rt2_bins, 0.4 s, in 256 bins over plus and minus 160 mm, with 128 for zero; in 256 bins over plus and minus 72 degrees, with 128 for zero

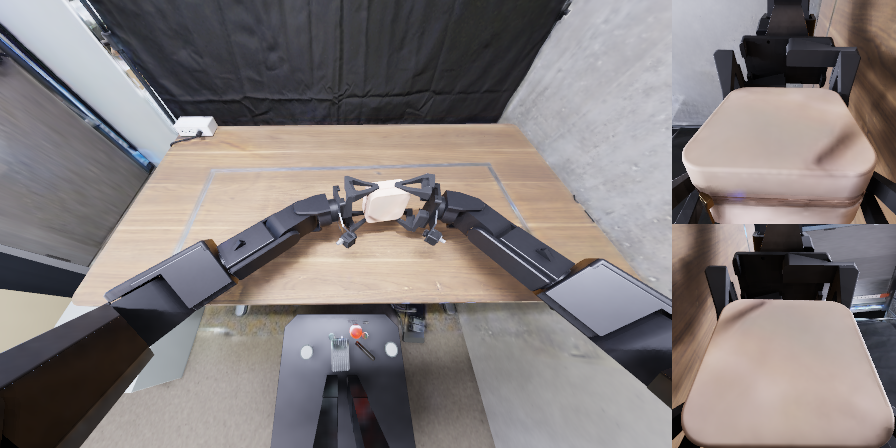R 507 -121 125, 25 97 -3, 11 0 99, 96. L 502 -61 125, 26 -97 0, -12 -3 -99, 97. Base. Camera 220 26 507, 50 0 -87, 0 -100 0

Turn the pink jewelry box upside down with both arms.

0 138 157 128 118 86 166 24 132 158 126 140 86 88 26 128 128 128
